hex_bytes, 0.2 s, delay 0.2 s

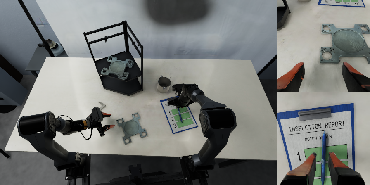R 228 870 429, -3 99 11, 99 1 12, 24. L -181 872 339, 78 54 32, 38 0 -92, 64. Camera 920, -2 86 52, 100 2 0

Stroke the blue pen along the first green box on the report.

7B08027F48018748017E8800800800800800800588
